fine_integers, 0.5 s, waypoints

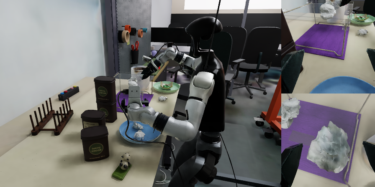R 369 -236 146, 70 28 -66, 36 -93 -2, 85. L 286 108 140, 33 -93 -16, -94 -33 0, 85. Camera -10 859 506, 31 -87 -38, -94 -34 0
36854,-23603,14645,-26778,-4899,-12027,8493,28640,10847,13972,15919,-11357,13525,8466

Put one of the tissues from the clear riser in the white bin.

36971,-23437,14527,-26766,-5113,-11982,0,28643,10852,13983,15920,-11359,13529,8465
